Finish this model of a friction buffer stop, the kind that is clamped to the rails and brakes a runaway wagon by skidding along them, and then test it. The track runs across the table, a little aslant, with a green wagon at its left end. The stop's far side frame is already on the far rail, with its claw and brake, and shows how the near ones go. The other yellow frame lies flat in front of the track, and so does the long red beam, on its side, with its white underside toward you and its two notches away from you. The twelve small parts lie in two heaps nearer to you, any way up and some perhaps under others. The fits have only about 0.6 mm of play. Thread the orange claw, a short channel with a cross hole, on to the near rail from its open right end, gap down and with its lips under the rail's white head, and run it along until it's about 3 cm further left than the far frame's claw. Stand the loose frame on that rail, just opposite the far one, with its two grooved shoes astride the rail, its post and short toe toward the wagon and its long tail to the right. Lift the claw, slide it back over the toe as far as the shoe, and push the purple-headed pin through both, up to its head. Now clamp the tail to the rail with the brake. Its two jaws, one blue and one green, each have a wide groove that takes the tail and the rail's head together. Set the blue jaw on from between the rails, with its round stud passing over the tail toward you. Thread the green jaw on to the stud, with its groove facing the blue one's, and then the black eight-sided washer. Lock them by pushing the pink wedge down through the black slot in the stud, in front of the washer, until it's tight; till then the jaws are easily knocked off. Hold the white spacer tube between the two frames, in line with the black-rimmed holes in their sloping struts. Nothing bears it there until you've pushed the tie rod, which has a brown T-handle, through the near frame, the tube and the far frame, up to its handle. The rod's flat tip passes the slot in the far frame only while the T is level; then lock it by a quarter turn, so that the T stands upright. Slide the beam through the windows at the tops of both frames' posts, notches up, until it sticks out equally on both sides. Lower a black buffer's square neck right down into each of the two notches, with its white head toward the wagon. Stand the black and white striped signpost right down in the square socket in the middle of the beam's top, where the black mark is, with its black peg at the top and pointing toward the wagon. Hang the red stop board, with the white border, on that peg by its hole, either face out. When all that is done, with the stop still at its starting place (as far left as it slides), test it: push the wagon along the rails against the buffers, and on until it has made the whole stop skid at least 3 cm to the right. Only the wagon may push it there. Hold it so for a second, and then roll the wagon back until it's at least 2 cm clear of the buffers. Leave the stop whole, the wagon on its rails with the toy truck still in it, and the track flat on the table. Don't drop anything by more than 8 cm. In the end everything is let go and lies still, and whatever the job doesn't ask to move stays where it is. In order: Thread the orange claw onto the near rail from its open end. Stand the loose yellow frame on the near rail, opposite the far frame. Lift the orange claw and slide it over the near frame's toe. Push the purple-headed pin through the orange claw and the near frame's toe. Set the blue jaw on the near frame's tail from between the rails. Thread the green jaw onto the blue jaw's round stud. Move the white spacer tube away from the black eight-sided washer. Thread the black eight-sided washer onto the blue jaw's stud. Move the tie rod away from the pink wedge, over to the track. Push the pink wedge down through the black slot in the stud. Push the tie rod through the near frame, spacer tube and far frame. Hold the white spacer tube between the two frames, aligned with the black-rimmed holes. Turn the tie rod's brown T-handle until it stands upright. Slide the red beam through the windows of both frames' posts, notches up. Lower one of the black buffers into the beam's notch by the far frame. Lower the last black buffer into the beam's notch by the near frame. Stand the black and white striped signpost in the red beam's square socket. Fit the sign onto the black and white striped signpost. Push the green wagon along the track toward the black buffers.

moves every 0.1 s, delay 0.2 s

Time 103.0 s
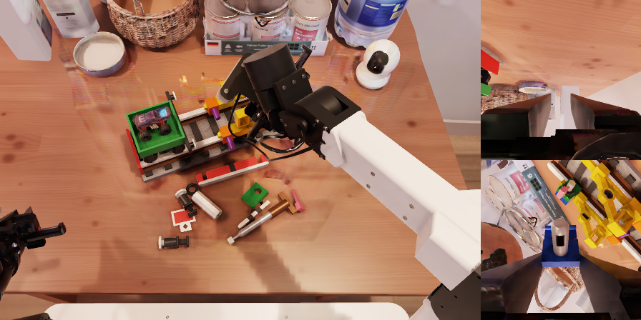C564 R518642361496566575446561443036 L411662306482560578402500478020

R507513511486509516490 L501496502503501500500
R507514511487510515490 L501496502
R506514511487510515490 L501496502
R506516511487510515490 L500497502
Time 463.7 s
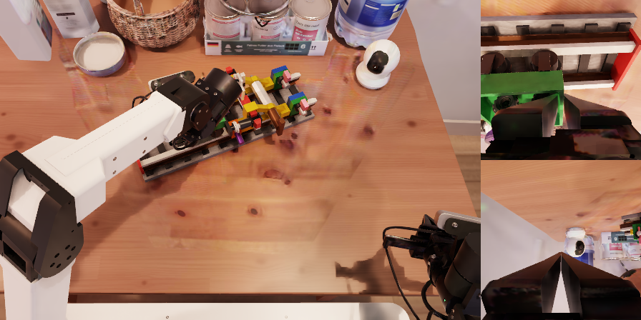C564 R584661304515557581402500519000 L473674355473584547409494459006

L507500501
L505500501
L504500500
L503500500
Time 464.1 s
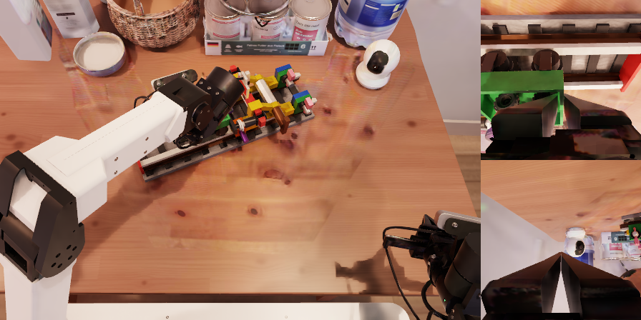C564 R584661304515557581402500519000 L475674356476584548409497459006

L502500499
hold
hold
hold
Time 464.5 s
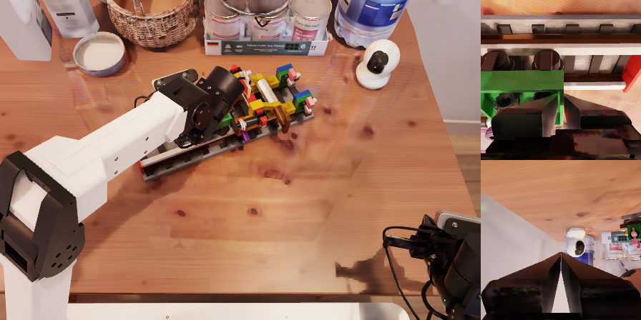C564 R584661304515557581402500519000 L475674356477584549409498459006

hold
R500500500500501500540 L494500497
R500500500500501500540 L487500495
R501500500500501500539 L482500493
R500500500500500500519 L476501491499499503500
R500500500500500500506 L471501490498498506500
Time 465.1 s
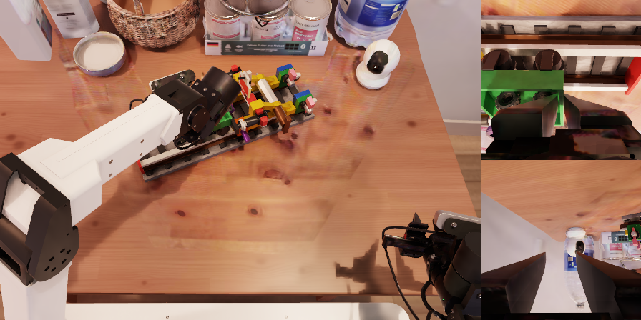C564 R584661304516557581402500519037 L476673356481585550408503460006

L467502490498497508500
L468502491498497509500
L471501492498497508500
L475501494498497508507
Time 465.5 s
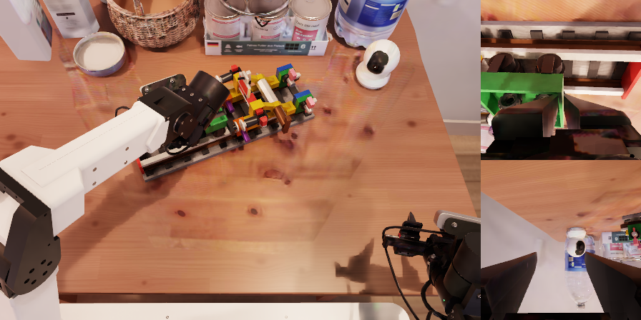C564 R584661304516557581402500519049 L473673354485585550408506462005

L477501495498497508507
L478502495498497509500
L478502495498497509500
L478501495498497508500
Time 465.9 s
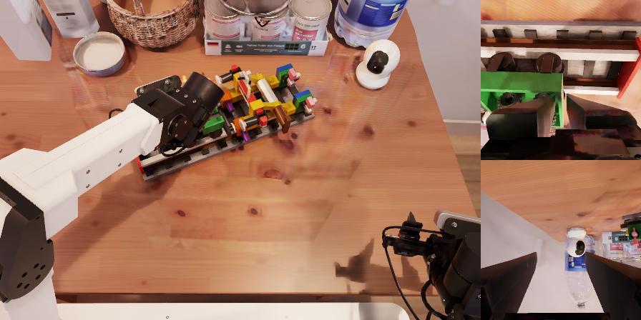C564 R584661304516557581402500519049 L472673353485585550408507462012

L478501495498497508500
L485493492499498507500
L494487489499499505500
L500481487499499503500
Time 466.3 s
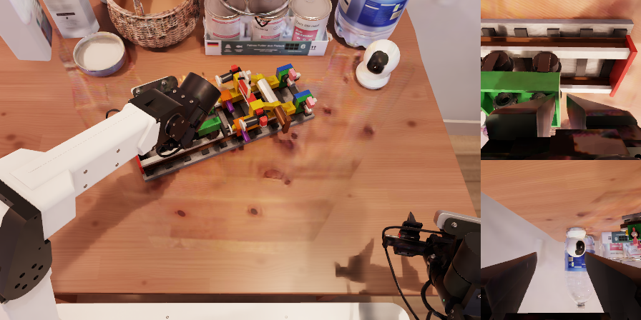C564 R584661304516557581402500519049 L469673352481585549408503461012

L503479487
L493482479502504500500
L485485471504509498500
L488489479503508498500
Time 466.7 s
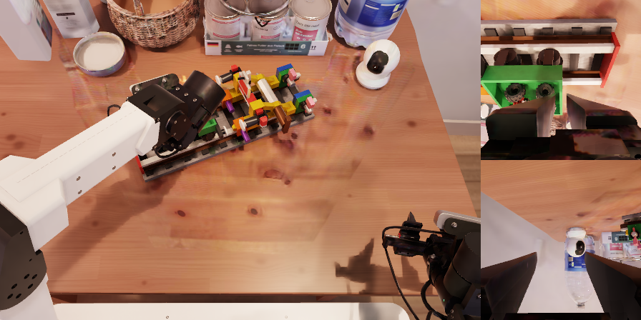C564 R584661304516557581402500519049 L469667347480585549408500462012

L487496482504509498538
L481503476505512498538
L480500476506513498524
L481499478508513499505
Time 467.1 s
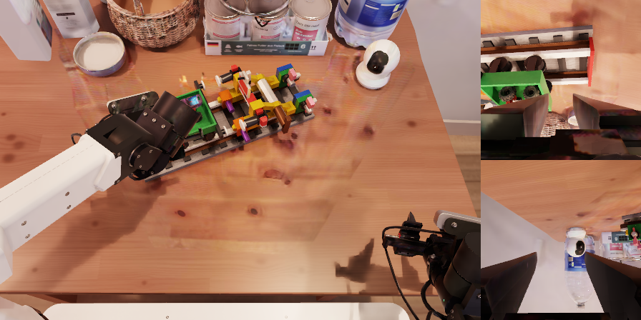C564 R584661304516557581402500519049 L463664337488583555404504473035

L480502476509513500500
L481502477508512500500
L481502478509513501500
L480502478510513502500
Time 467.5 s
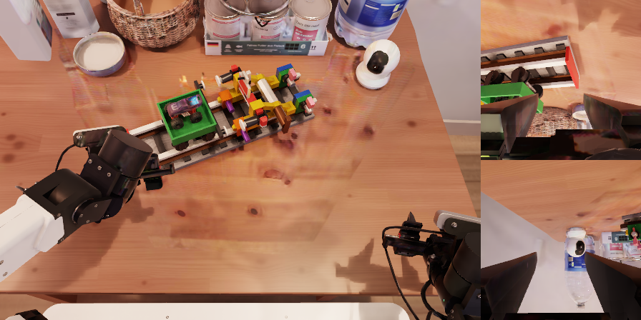C564 R584661304516557581402500519049 L454664327499577564401508489049

L483502481509511502500
L487501485509510502500
L489501487508509502500
L491500489507508502500
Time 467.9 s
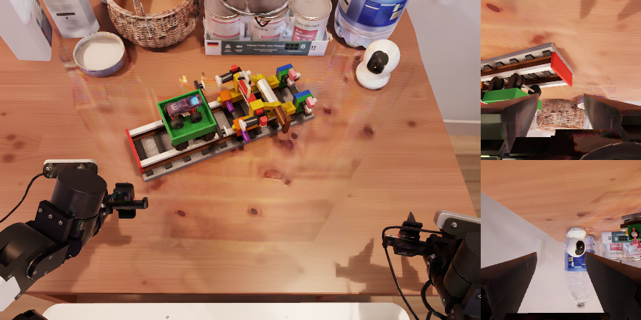C564 R584661304516557581402500519049 L446665319507569572400507503049

L494500491505506502500
L495500493504505502500
L497500495503504501500
L497501496503504501500
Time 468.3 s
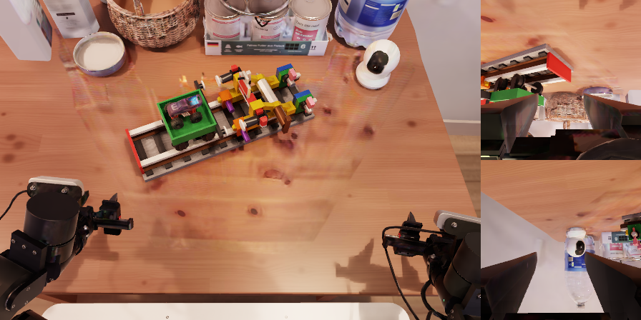C564 R584661304516557581402500519049 L442666314512563577401504512049

L497501495504504501500
L496500495504504501500
L497499495505504501500
L498500496503503501500
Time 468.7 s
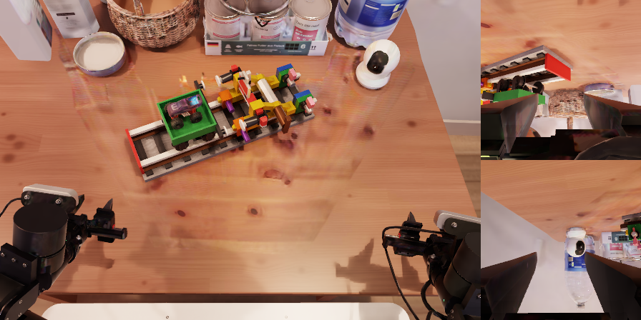C564 R584661304516557581402500519049 L440666313514560579401501516049

hold
hold
hold
hold
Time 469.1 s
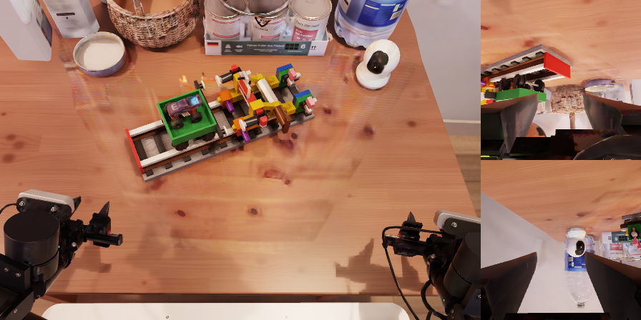C564 R584661304516557581402500519049 L439666312515558580402499519049

hold
hold
hold
hold
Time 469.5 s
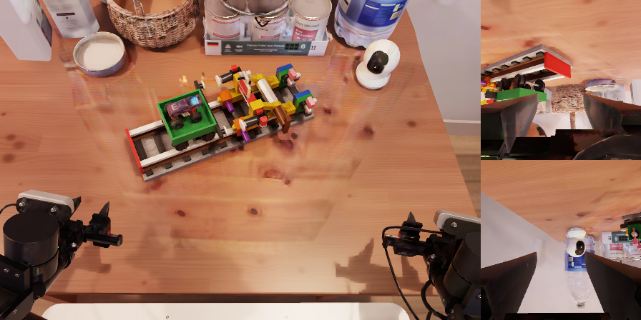C564 R584661304516557581402500519049 L439666311515558580402500519049

hold
hold
hold
hold
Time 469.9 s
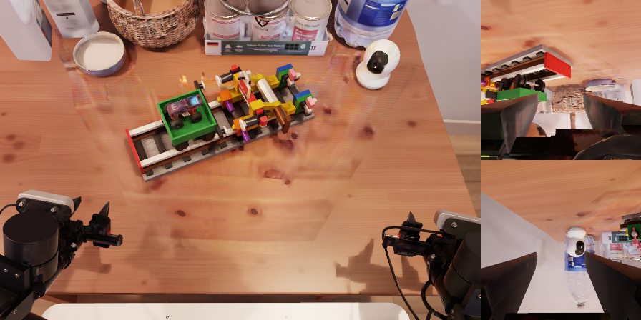C564 R584661304516557581402500519049 L439666311515558580402500519049

hold
hold
hold
hold
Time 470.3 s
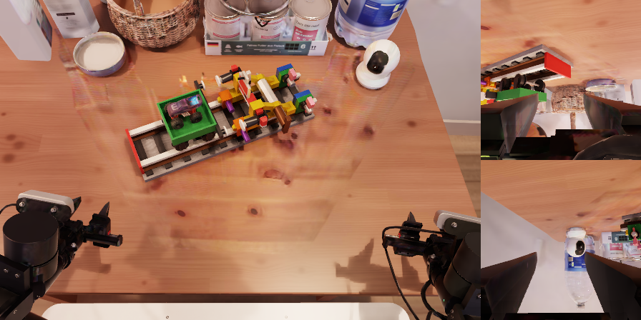C564 R584661304516557581402500519049 L439666311515558580402500519049

done
